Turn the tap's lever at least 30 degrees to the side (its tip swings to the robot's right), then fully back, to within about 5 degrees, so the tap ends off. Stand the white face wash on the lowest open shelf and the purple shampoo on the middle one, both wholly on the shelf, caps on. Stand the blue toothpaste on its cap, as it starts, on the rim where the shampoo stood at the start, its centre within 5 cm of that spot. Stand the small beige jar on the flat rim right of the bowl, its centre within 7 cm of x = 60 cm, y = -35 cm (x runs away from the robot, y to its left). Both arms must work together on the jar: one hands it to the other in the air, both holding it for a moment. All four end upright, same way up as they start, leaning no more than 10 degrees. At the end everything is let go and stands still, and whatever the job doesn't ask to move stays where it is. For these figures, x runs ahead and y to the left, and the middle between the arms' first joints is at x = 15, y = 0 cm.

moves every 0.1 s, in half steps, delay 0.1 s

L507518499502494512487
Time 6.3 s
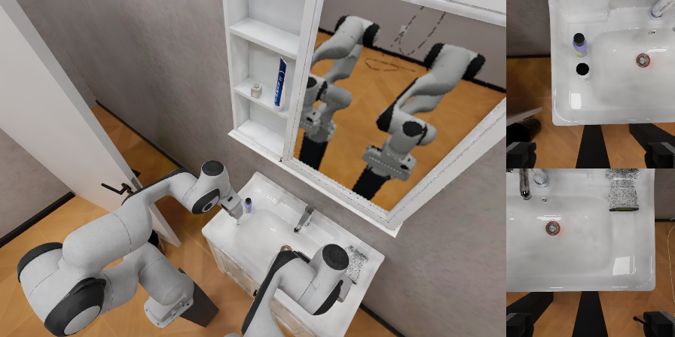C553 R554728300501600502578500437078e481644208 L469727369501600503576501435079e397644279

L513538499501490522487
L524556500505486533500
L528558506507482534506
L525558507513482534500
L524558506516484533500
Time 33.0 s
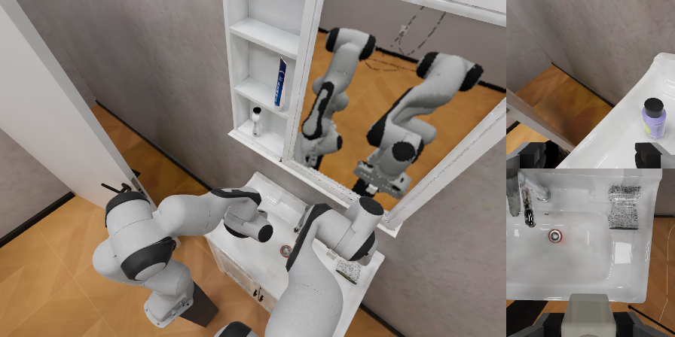C553 R576721321490599490579502439033e506638238 L482759383458560568590539522065e432640311

R537552470498502499490 L528546512529512498500
R536554472 L523546512528514495500
R535556474498502499490 L521546511527514494500
R535558474 L520548515524516491500
R535556474 L517548516523518486500
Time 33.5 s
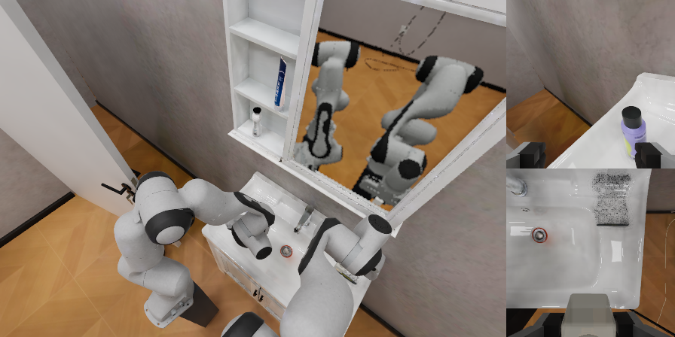C553 R585735313489599488578501438033e511638242 L487770385469544585594529519065e440646331

R533556475498502499490 L514548517522520485500
R533558475 L511548516520520485500
R534560478 L511550516518518484500
R531558479 L510546513518518484500
R519534486 L508530508513512490500
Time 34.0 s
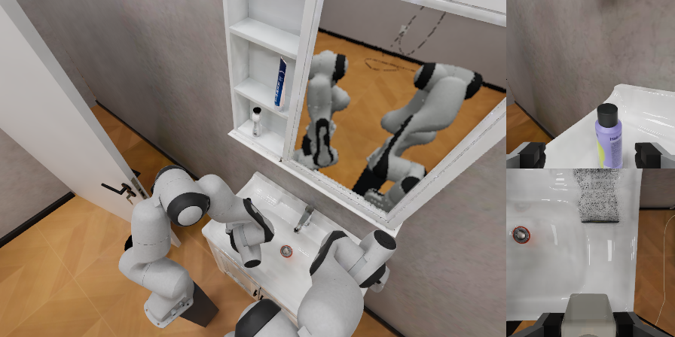C553 R593750307489599487578500437033e517640247 L490782389490532594599512507065e447655344

R515526491 L506522507509510493500
R515524491 L507518509508508492500
R519534486 L508524508508510492500
R516530489 L505524504507508494500
R506512496 L506510502506506496500
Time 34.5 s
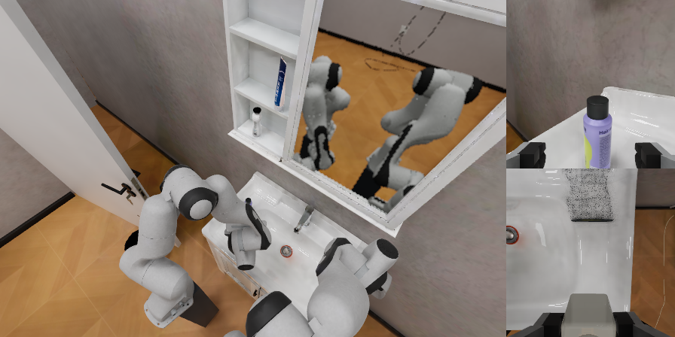C553 R597757304490599487578500437033e521641250 L491788390499526597600505500065e450661350

R505508498 L503506503505504498500
R507510494 L503508503503504497500
R509514493499500502490 L503514503503504497500
R509514495 L503514503505504498500
R508512497 L505512504506506496500
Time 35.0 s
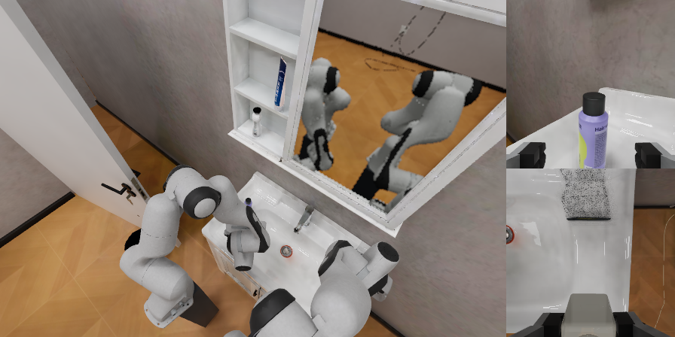C553 R598760303489598487578500437033e523642251 L491790391502523597600502497065e452664352

R508512497 L504512502504506495500
R505508498 L502506501
R502504501
hold
hold
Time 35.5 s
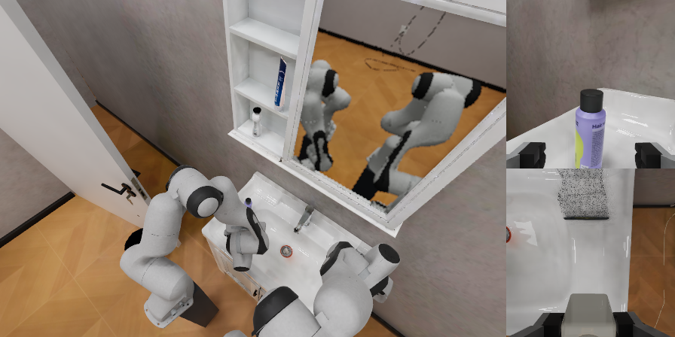C553 R599762302489598487578500437033e525643252 L492791392505522597600500495065e453666353

hold
hold
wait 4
R500520500 L500510520
R500542500 L500518539
R500564500 L502526560
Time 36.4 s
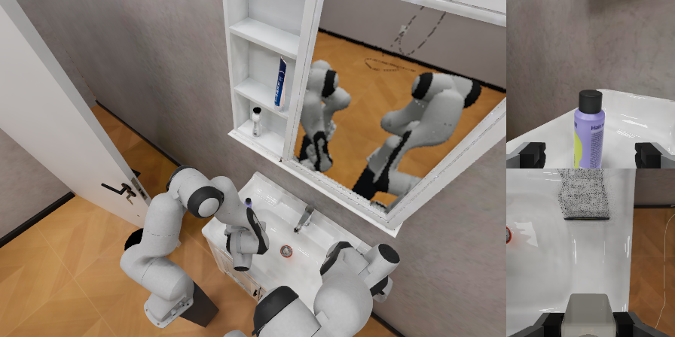C553 R599765302489598487578500437033e526644254 L492792395505521598600500495065e453667354

R502570501 L503526564
R502566501 L504522565
R500566500 L503520564
R500568500 L504514552
R500568500 L504510541
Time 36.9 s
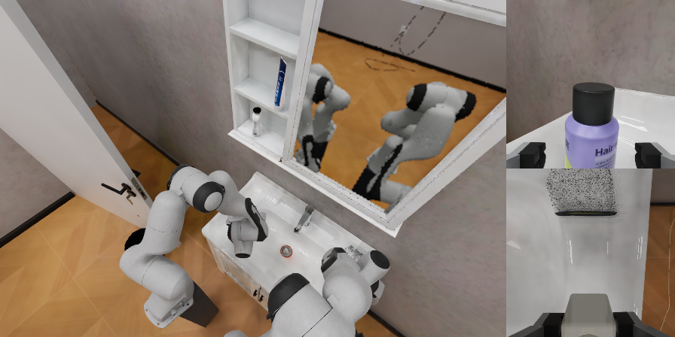C553 R599782302489598487578500437033e534650262 L492798411505521598600500495065e452672360

R503568499 L503504519500500500467
R502566501 L502502505500500500467
R502564501 L501500498500500500481
R502564501 L501500498500500500491
R504554502 L501500498500500500491
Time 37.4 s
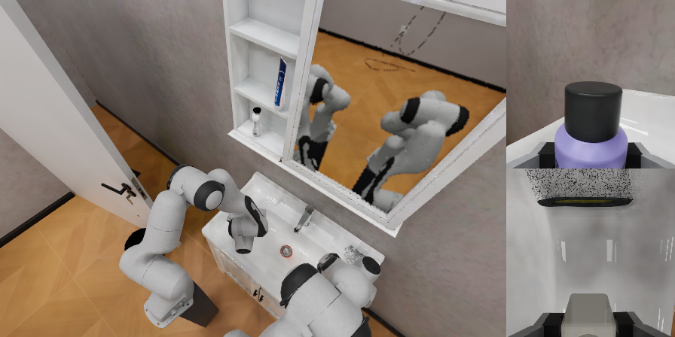C553 R599799302489598487578500437033e542658269 L493798413505521598600500495042e451673361

R504546502 L501500498500500500491
R501534503 L501482498
R500528500 L500468500
R500522500 L498460499
R502514501 L496472498
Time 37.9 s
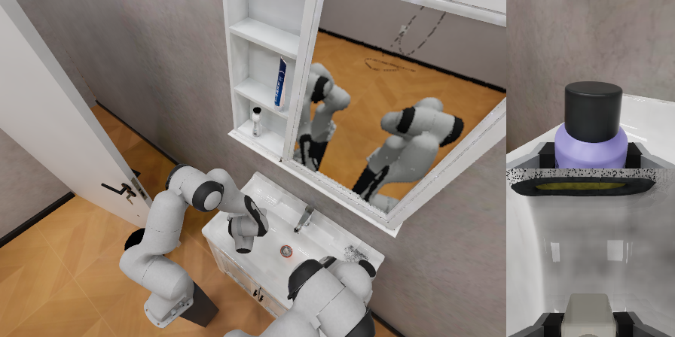C553 R599808302489598487578500437033e547663273 L493793413505520598600500495042e451671359

R502506501 L496482498
L498484499
L500480500
L498480499
L498482499
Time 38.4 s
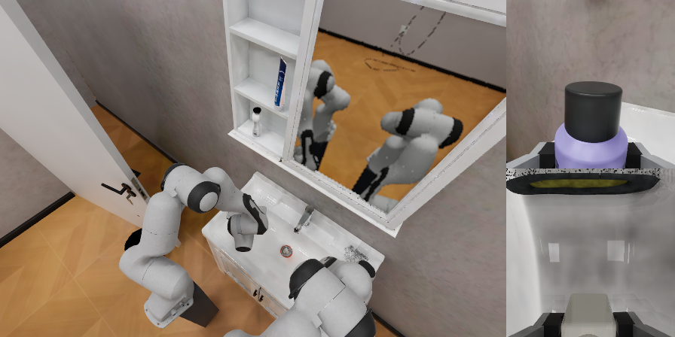C553 R599809302489598487578500437033e548664274 L493789413505520598600500495042e449667357

L498482499
L498486499
L498492499
hold
hold
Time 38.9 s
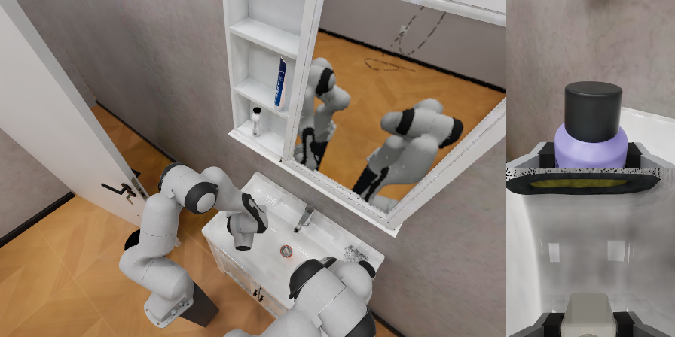C553 R599809302489598487578500437033e548664274 L493787413505520598600500495042e447663354

hold
R500500500500500500522 L497468501
R500500500500500500522 L495438502
R500500500500500500519 L496438500
L494444499497502501490
L494446499
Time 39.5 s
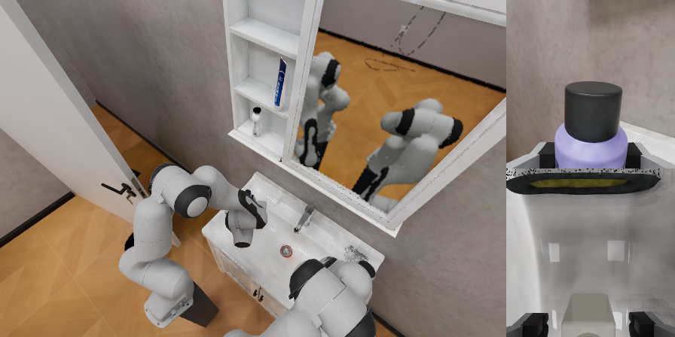C553 R599809302489598487578500437054e548664274 L492776414506521598600500494042e443655346

L493426501
L496446500
L496456498500502500490
L493450501
L493424501
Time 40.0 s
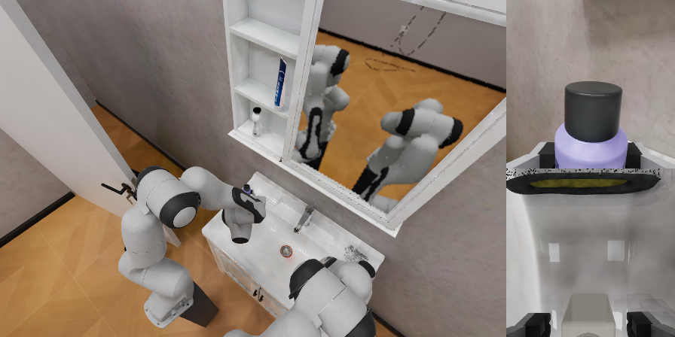C553 R599809302489598487578500437054e548664273 L491762414507521598600500493042e437647335

L494444498
R503474503 L494438498498502499490
R506448507 L492416503
R504416511 L489376504500504500490
R502408512 L489376500
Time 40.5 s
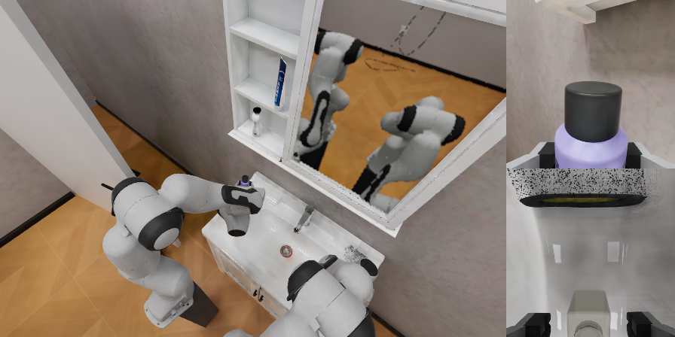C553 R600800304489599488578501437054e544660270 L490738415509520598600500491042e429640316

R496410520501498498500 L488394502
R491414526504498495500 L489394506498502499490
R479420534507498494500 L491386505
R470424539507498494500 L490386502
R471442537507498494500 L492406503
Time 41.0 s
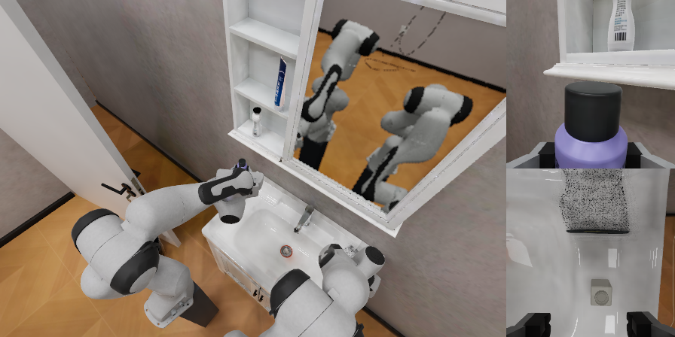C553 R597778312493599493579501439054e533649263 L487709415510520597599500489042e421638294

R476460529506498496500 L497424503499502502490
R480472522504498495500 L494436504
R487482516 L495454502
R482482516504500495500 L495448502
R482486516504500495500 L495444502498502499490
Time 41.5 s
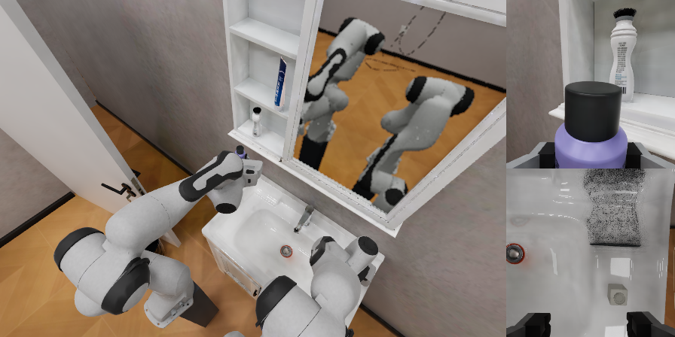C553 R593771319497600497580501440054e527645259 L486694415511521597599501489042e417640285

R479480524506498496500 L494424504e482504481
R482486516 L495448502
R487488514503500497500 L495456502
R482488516504500495500 L499446502
R475482526507498494500 L495420502500502500490
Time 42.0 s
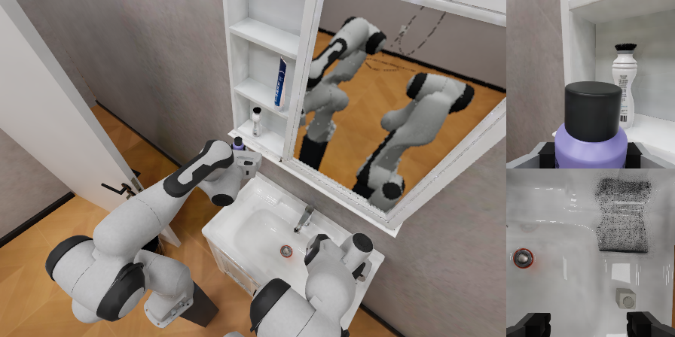C553 R589767324500600502581501441054e524644258 L485679416512521597599500488042e415640282

R480488515 L493448501
R486490511503500497500 L495458502
R484490517505500498500 L497446503
R475484526506498496500 L496420505501502498490
R482488516 L492448503
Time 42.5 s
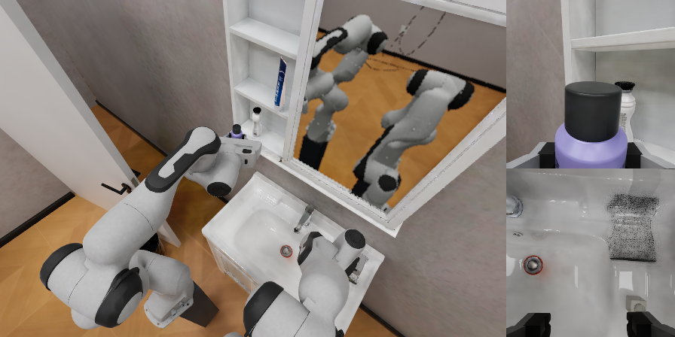C553 R584764329503600506582501443054e521643256 L484662416513520597599500486042e414641279

R485490513504500495500 L496460505
R484488517504500495500 L498446504497502501490
R476484525507498494500 L496420505
R482488516 L494450504
R486490511503500497500 L500460509498502499490
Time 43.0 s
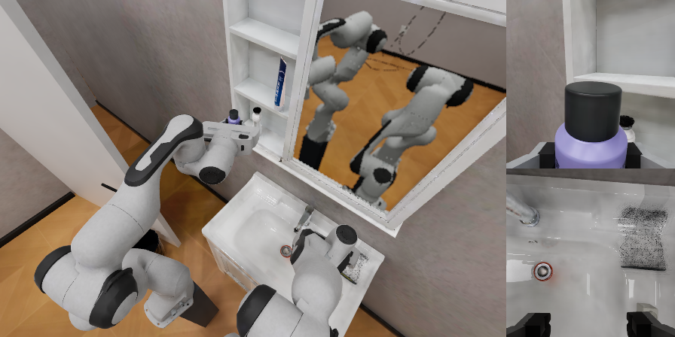C553 R580760334506599511583501444054e518642255 L482648417515521597599501485042e411641279

R482490516503498497500 L505448513
R475482526507498494500 L500422520498504499490
R482488516 L501452513
R486490511503500497500 L506462520498506499490
R484490517503498497500 L511452529498506499490
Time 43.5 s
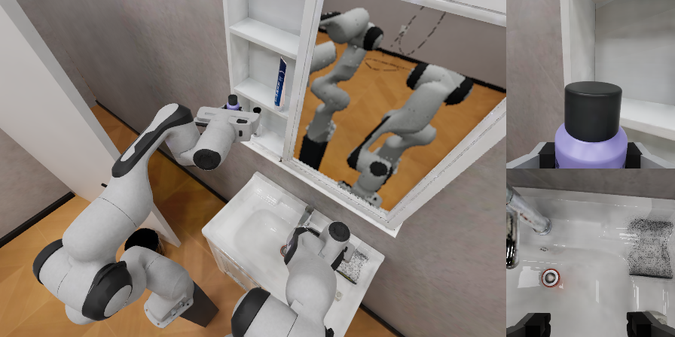C553 R576758339509599515583501445054e516641254 L483636420518521596598500482042e408640283

R477484527507498494500 L513430541498508499490
R482488516 L510458528
R482488516504500495500 L514470532498506499490
R478484525506498496500 L519466541498508499490
R475484526506498496500 L518462545499508497490
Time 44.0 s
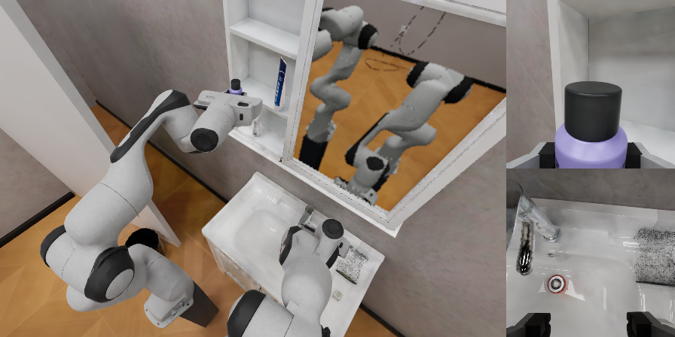C553 R571754345512597520584501446054e514641254 L487623428524522595597499476042e409639293

R475488528506498496500 L520474548498510499490
R475486533507498494500 L525480548498512499490
R465488546507498494500 L529480563498512499490
R467492547507500494500 L532488571498512499490
R476500546504500495500 L534496563498512499490
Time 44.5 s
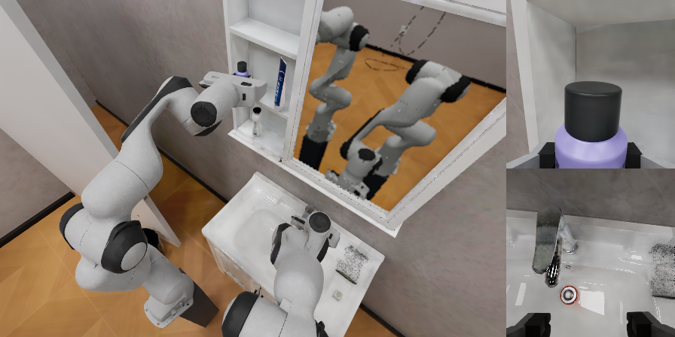C553 R564751354516595527585501448054e513641255 L493619442533523592594498467042e414638306

R476504540503500497500 L526496555499512497490
R483502530 L520496539499508497490
R487502525502500496500 L515506526
R489508526 L509510519500504500490
R486510527 L508512517
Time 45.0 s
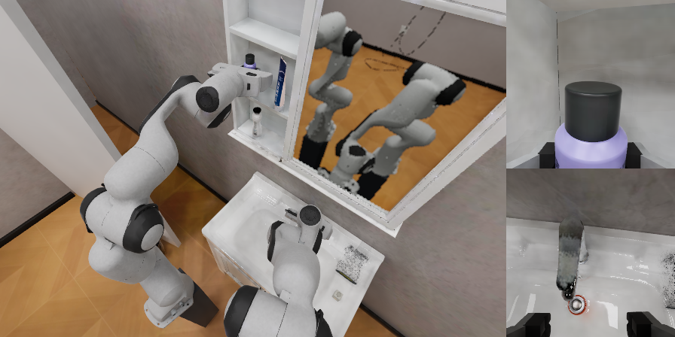C553 R559752362518594529586500448054e514642259 L498619451539524589592497461042e420638316

R491506520502500501500 L508512517
R498500510 L507506509
R496502509 L505506504
R493506510 L501510503
R494506515 L501516503
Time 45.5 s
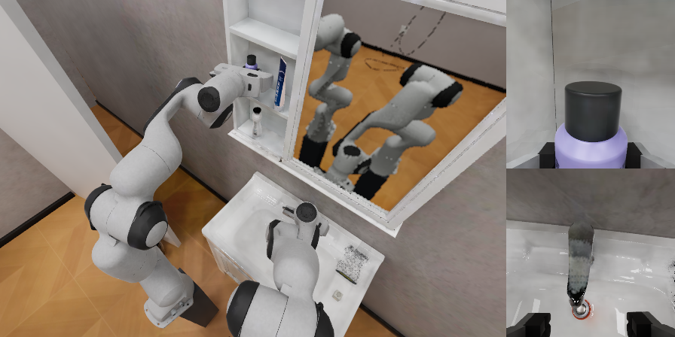C553 R558753366517594529586500448054e515643262 L499622453540524589592497460042e421639317

R494506513 L501516503
R494506513 L501516503500502500490
R497504507 L501510503
R498500504 L501504503
L501502503
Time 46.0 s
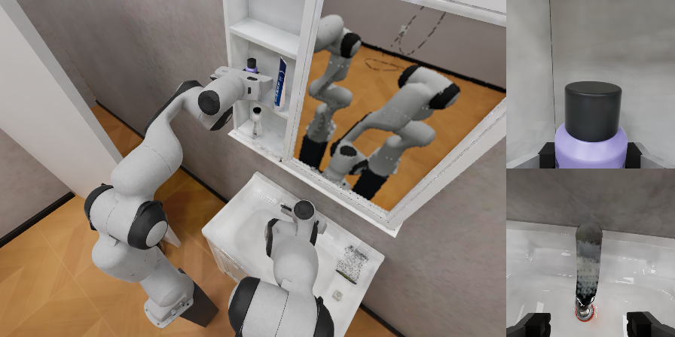C553 R557754368517594529586500448054e515644264 L499624453541523588591497459042e421639317

L502502501
L501502503
L501502503
L501502503
L501502503
L502502501
L502502501
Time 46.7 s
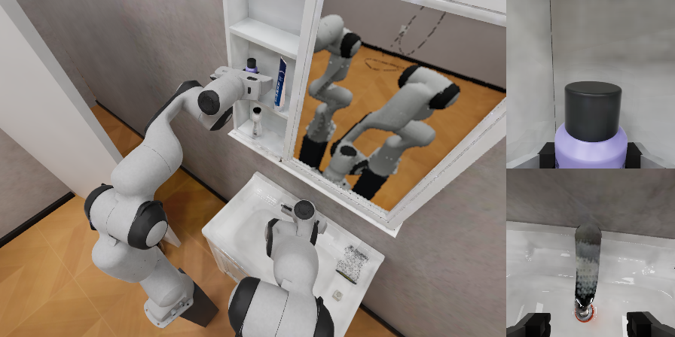C553 R557754368517594529586500448054e516644264 L499624453541523588591497459042e421639317

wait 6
R503516508 L502502501498498499514
R507530514 L502502501498500499514
R511548524 L500502500500500500513
R514554528
R512550527501502498500 L496496500
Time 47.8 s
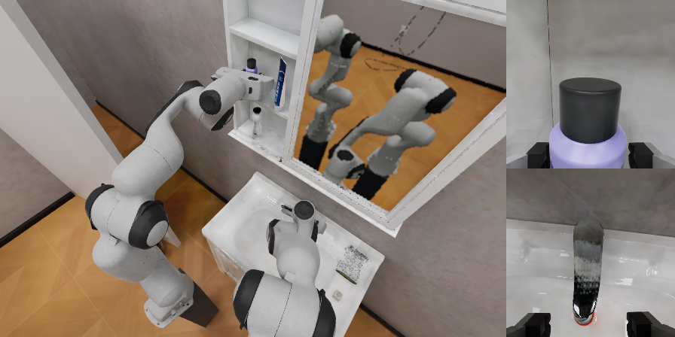C553 R558762371517594529586500448054e518647270 L499625454540524588591497459056e421639317

R511548524
R508538521 L493494486
R508530517 L487490475
R507514509502502501468 L479486458
R500504504502502501468 L475486452
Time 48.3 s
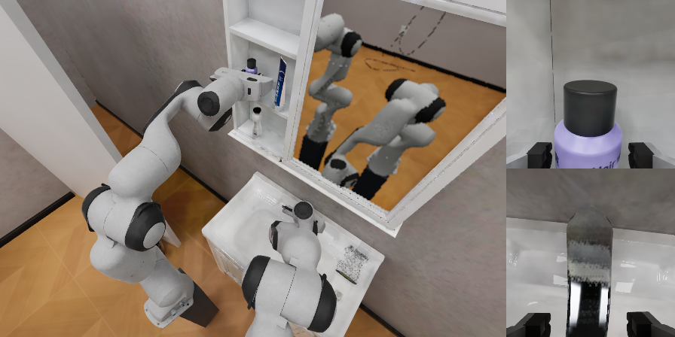C553 R560770375518594529585500447041e521653278 L498623450540524588591496459056e418638314

R499500502500500500481 L476488450
R499500502500500500493 L478490451
R499500502500500500493 L482490451499504502500
R500500500500500500493 L487488449499508502500
R505500498500488500490 L497490446498516504500
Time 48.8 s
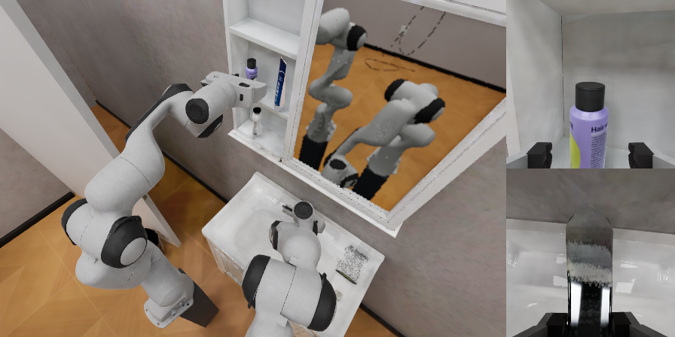C553 R560770375518594529585500447029e523653278 L493620437542524587590497457056e409638306

R513500495500478500490 L503492447498522504500
R519500491502470501490 L513496449496526505500
R521500492502468501490 L516494453496528505500
R525500493501466503490 L521494457496530505500
R527500494501466503490 L519496460498530504500
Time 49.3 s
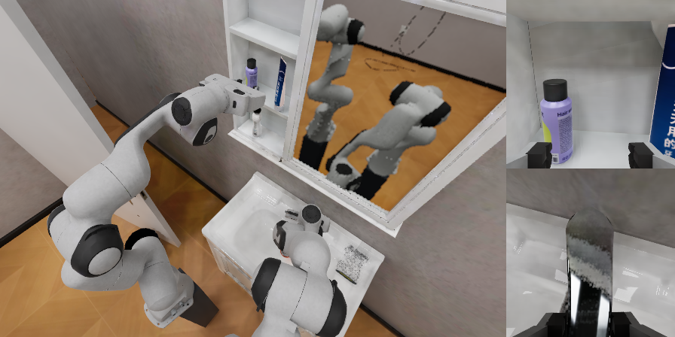C553 R565770373511594532595499470029e529653275 L497619425559529575579499438056e398639305

R526500496501466503490 L519498462498530504500
R524500500501470503490 L518496464497526503500
R517500501501482503490 L510494476497518503500
R514500502501486503490 L508494482499514502500
R514500502502484501490 L508496482499514502500
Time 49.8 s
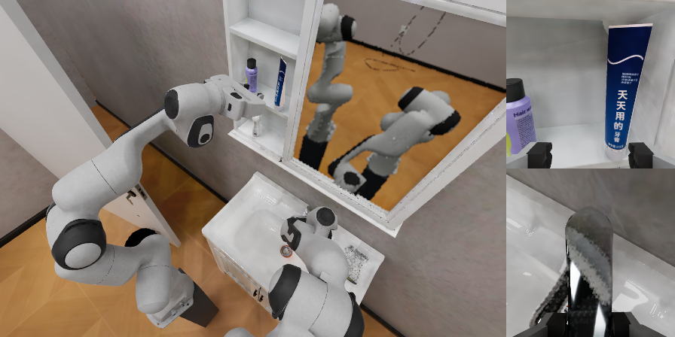C553 R569770372503594533600500492029e537655271 L502618418571532562566500425056e390642310

R516500503502482501490 L509496480499514502500
R514500502502486501490 L502496486499510502500e490504502
R510500502502492501490 L501494492500506500500
R510500502502492501490 L505496489500508500500
R510500502502492501490 L505496489502508501500
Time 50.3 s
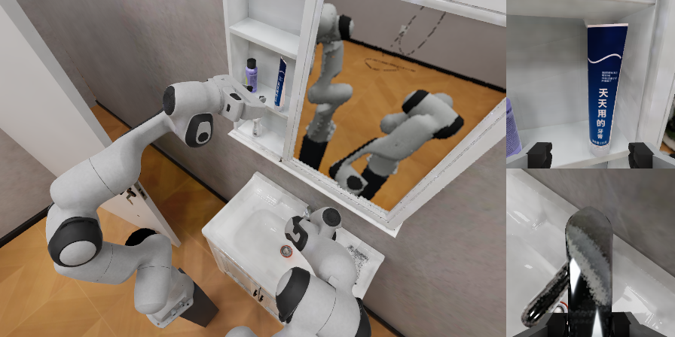C553 R571770372499594534600499504029e541656269 L504618414576534556559500419056e388643312

R514500504502488501490 L505496485499512502500
R512500503502490501490 L500496489500508500500
R507500503 L498494495
R506500502 L498496499
R504500502
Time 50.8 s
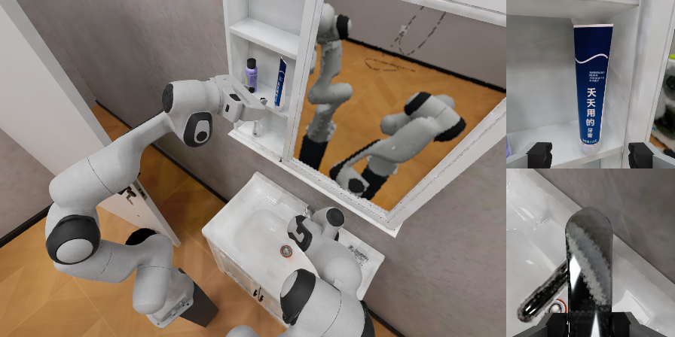C553 R573770372497594534599499511029e543657268 L505618412578535551555500416056e387643313

R504500502
R504500502
R504500502
R504500502
R504500502
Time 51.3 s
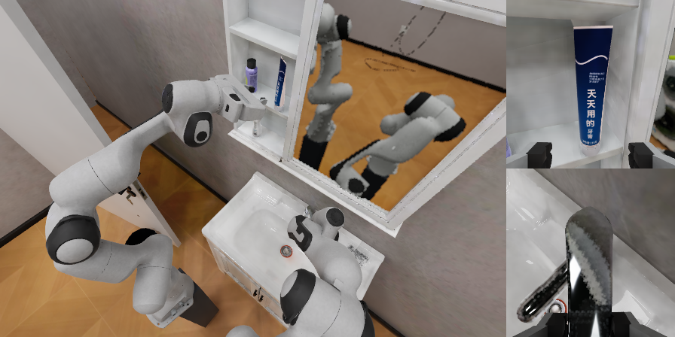C553 R573770372497594534599499511029e542657268 L505618412579534551555500416056e387643313

R504500502
R504500502
R495500502500512500490 L511506509
R488500502500524500490 L527512518
R480500502500532500490 L544518530
R477500503501534498490 L551516533
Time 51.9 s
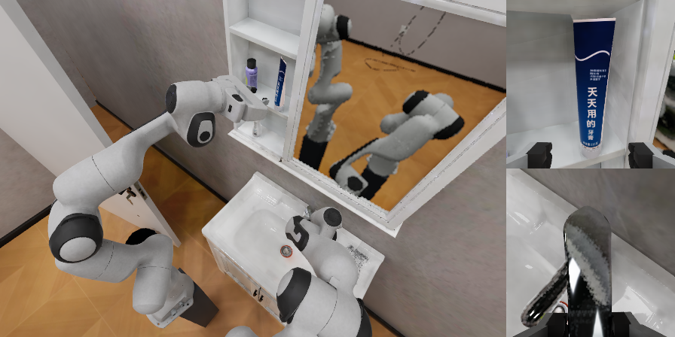C553 R570770372501594534600500497029e539656270 L509620415579534551555500416056e390642315

R475500507501536498490 L548514534
R473500508501538498490 L546516535
R474500509501536498490 L547516533
R476500511501536498490 L547516532
R476500511501534498490 L537510525
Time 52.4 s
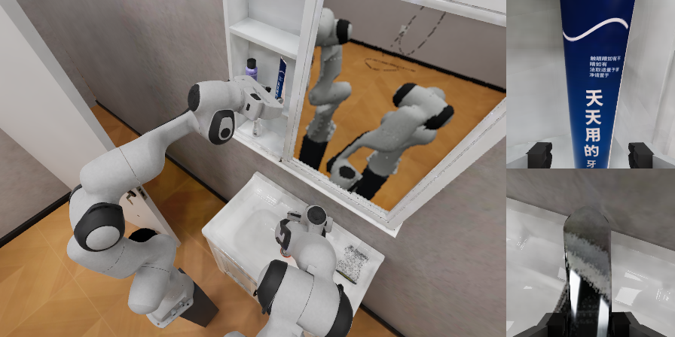C553 R564770373512594531593501464029e528653275 L521625423579534551555500416056e401641320

R477500514501532498490 L529508519
R482500512501526498490 L513502510500500500460
R484500511499520497490 L507498505500500500460
R491500507499510497526 L502496501500500500474
R496500505499502497526 L502496501500500500486
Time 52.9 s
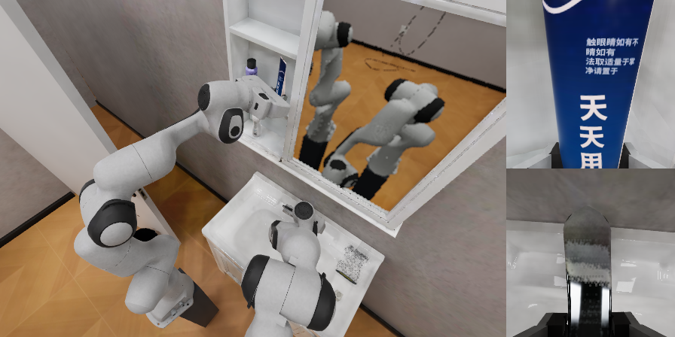C553 R560770376519594528583500444033e521653278 L524627425579534551555500416028e406640322

R499500502500498500522 L502496501500500500486
L502496501500500500486
L502496501
hold
hold
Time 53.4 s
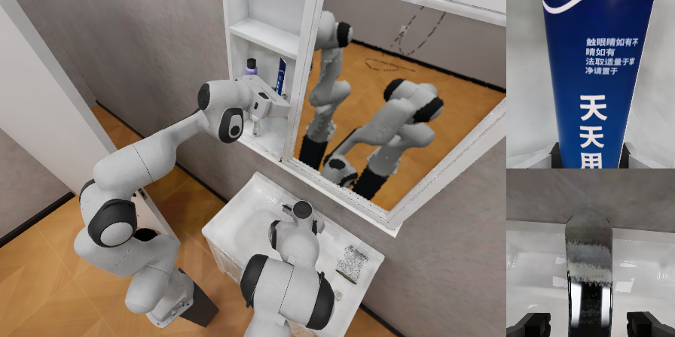C553 R560770376519594528584500445054e520653278 L524626426579534551555500416028e406640322

hold
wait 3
R496478494 L499492497
R493458486 L495482496
R491446481 L492484494
R491454481500498500500 L488494493
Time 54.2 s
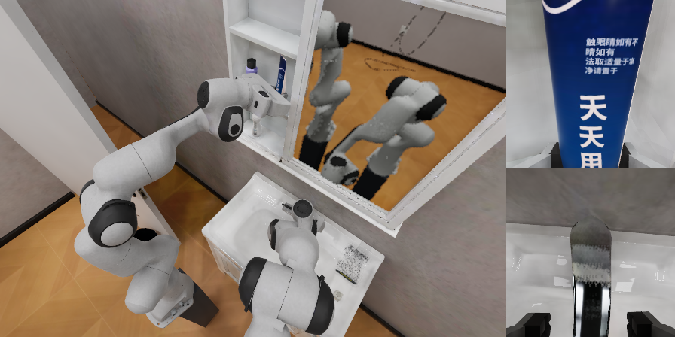C553 R559764374519594529584500445054e519650275 L524624425579534551555500416028e406640322

R493470486 L486502492
R495476487 L489502491
R496484489 L493500495
R495486491
R497488492500498500500
